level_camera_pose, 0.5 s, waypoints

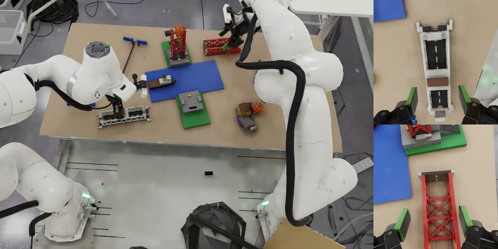R 178 987 900, -63 77 -6, -10 0 100, 72. L -231 977 547, 0 100 0, 18 0 -98, 64. Camera 1051, 2 90 44, 100 -2 0
R545747475437577494490500600072 L442744387500600500518500402064

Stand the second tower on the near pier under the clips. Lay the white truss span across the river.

R544748477436576490486500599072
